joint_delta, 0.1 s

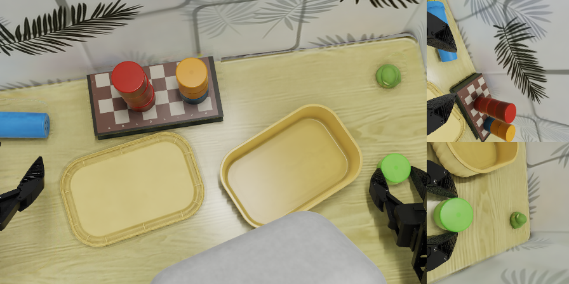R joints 54 -19 -10 -130 -26 21 -9, 262 -330 28, 75 -7 -66, -9 -100 0, 54. L joints 35 26 32 -147 21 55 -35, 364 297 197, 71 -39 -58, -48 -88 0, 65. Camera 147 24 1119, 20 -3 -98, -16 -99 0

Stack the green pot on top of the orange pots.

R531496467425472546485486 L500500500500500500500501
